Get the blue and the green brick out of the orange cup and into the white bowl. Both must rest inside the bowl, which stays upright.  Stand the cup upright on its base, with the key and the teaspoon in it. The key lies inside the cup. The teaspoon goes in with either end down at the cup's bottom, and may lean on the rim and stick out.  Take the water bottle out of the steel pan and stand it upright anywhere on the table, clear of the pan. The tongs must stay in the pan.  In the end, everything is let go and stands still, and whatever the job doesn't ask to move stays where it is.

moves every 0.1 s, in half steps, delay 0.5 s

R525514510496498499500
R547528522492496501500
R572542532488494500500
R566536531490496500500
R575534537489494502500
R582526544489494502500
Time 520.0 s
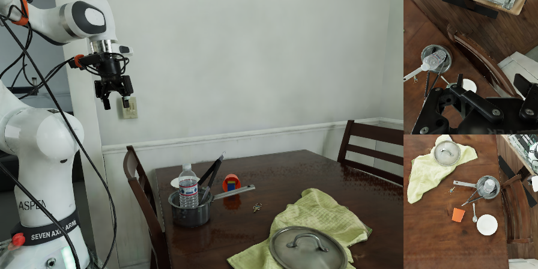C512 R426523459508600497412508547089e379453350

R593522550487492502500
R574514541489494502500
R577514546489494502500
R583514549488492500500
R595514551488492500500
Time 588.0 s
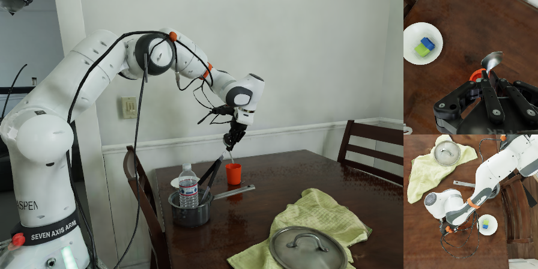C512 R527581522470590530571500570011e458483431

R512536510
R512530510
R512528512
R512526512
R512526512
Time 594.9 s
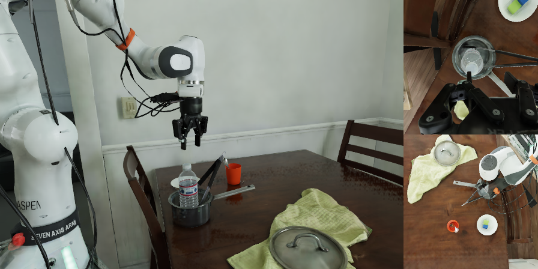C512 R486556452493600502570504571062e407441380

R520508501500502488500
R520506501500502488500
R520506501500502488500
R521500506500502488500
R523496508500502488500
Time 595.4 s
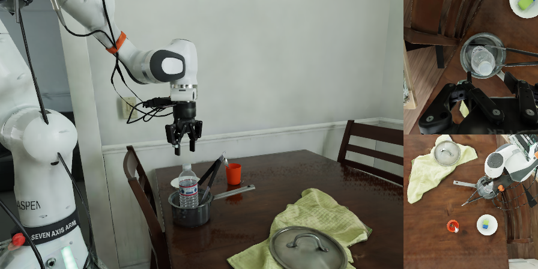C512 R482560447495600500571504571062e404441376

R525492510502500490500
R524490512502500490500
R526490513502500490500
R526490513502500490500
R523492510501502492500
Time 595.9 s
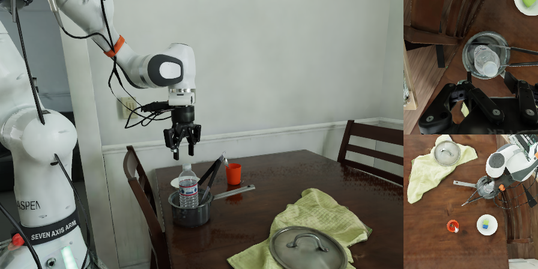C512 R481562445495600499571504570062e403441375

R515494507
R509496506
R508496503
R506498503
hold
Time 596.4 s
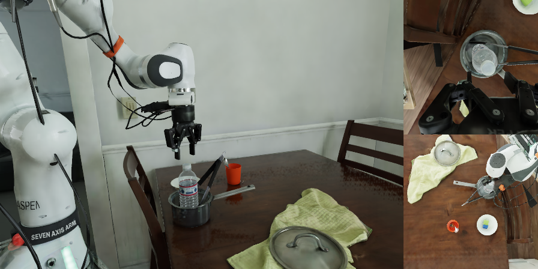C512 R482562446498600500571501571062e403441375

hold
hold
hold
hold
hold
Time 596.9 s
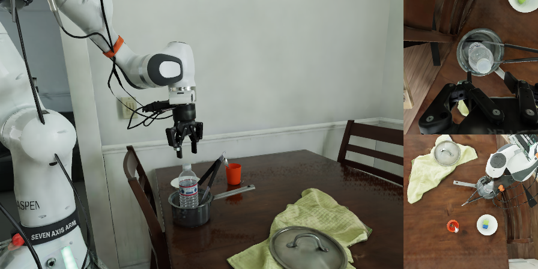C512 R484561446500600500571500570062e403441376

R498520502
R495534503
R495542505
R495546507
R493542507
R491536507
R489530504
R489526504
R489524504
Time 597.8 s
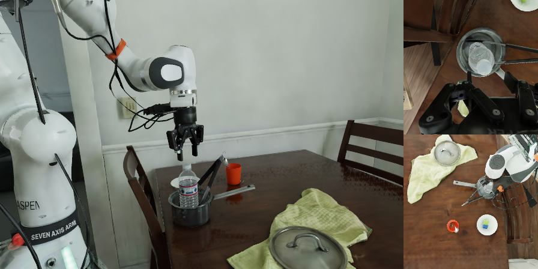C512 R484564446500600499571501570062e405441378

R489522506
R489518506
R489512506
R489508504
R489506504
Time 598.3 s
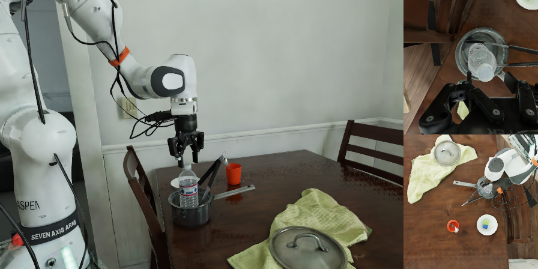C512 R484570447499600498571502570062e408441381

R489504504
R489504504
R489504504
R489502504
R491498503
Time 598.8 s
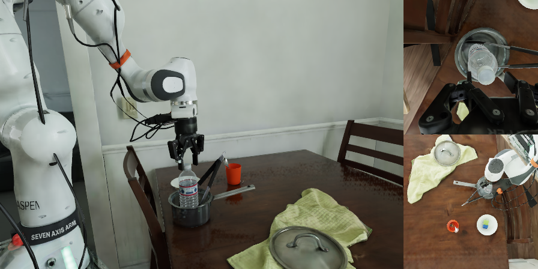C512 R484572447500600498571502570062e409441383

R493496503
R496494501
R498494500
R498496498
hold
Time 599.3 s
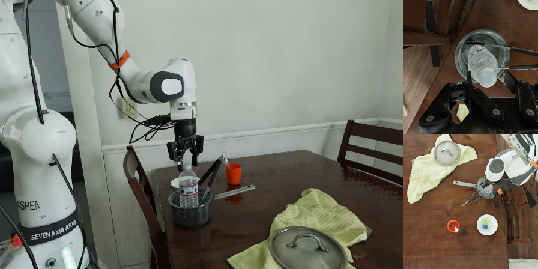C512 R483573447500600499572501570062e409441383

hold
hold
hold
hold
hold
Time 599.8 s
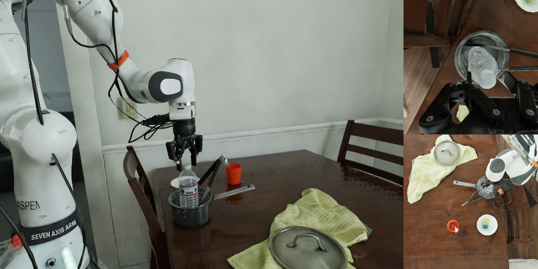C512 R483572448500600500572500570062e408441382

R502500498498498500460
R502500498498498500460
R502500498498498500460
R502500498498498500460
R502500498498498500462
R502500498498498500471
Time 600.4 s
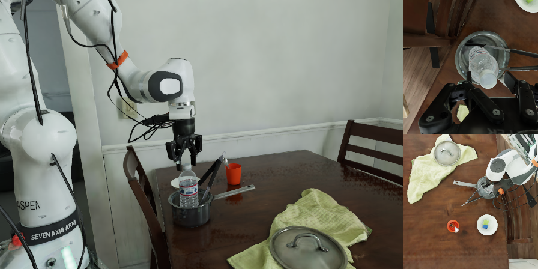C512 R483572448500600500572500570060e408441382

R502500498498498500471
R502500498498498500471
hold
hold
hold
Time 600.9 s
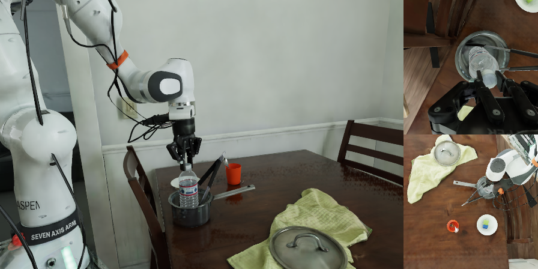C512 R483572448500600500572500570030e408441382

hold
R500482498
R498462498
R498444498
R496430497
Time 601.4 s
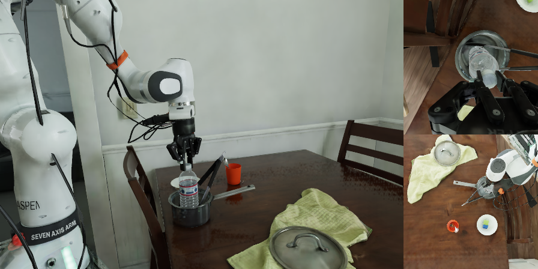C512 R483572448500600500571500571030e408441382

R495416495
R493404493
R493388493
R493376493
R504374478
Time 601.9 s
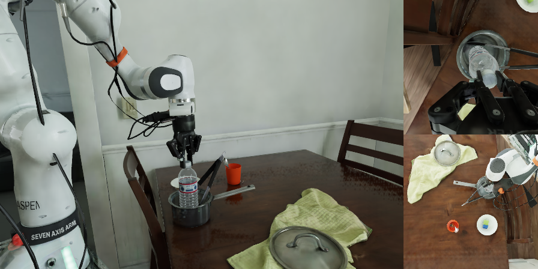C512 R483569447499600499571501571030e406441380

R514376466
R532416445
R545456428
R555490418
R541504438
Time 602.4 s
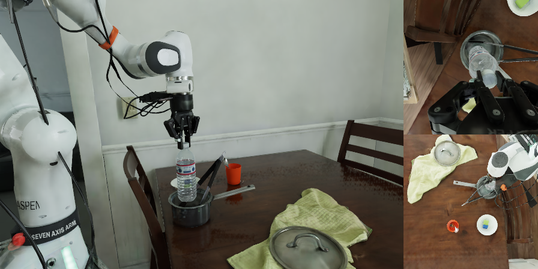C512 R482551446499600499570501571030e399442372

R541508440
R541510440
R549512429
R540510446
R542524446
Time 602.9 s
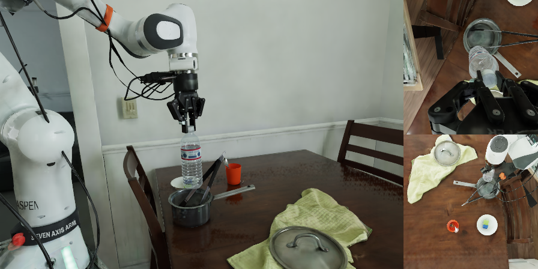C512 R488538435500600499571500570030e393444366

R544536447
R553546440
R547570451
R536588466
R526602480
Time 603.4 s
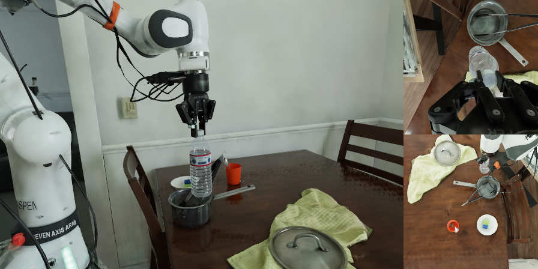C512 R495539423499600499571501570030e394444365

R518580491
R515578496
R513572498
R512572500
R508568499
